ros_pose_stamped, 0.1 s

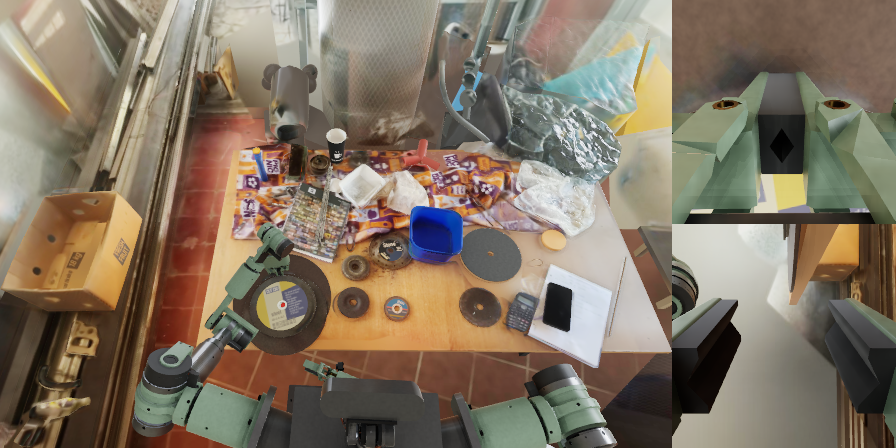R 188 159 13, 35 94 0, -1 0 -100, 42. L 516 291 23, 6 1 -100, 23 -97 0, 0. Camera -99 43 1364, 53 3 -85, 4 -100 -1
right_pose: {position: {x: 0.1876, y: 0.1589, z: 0.0135}, orientation: {x: -0.695, y: 0.128, z: -0.122, w: 0.697}}
right_gripper: {position: 0.0425}
left_pose: {position: {x: 0.5161, y: 0.2912, z: 0.0226}, orientation: {x: -0.993, y: -0.115, z: -0.032, w: 0.003}}
left_gripper: {position: 0.0000}

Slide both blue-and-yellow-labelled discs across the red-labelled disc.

right_pose: {position: {x: 0.1876, y: 0.1590, z: 0.0135}, orientation: {x: -0.695, y: 0.128, z: -0.122, w: 0.697}}
right_gripper: {position: 0.0430}
left_pose: {position: {x: 0.5140, y: 0.2912, z: 0.0215}, orientation: {x: -0.993, y: -0.116, z: -0.028, w: 0.003}}
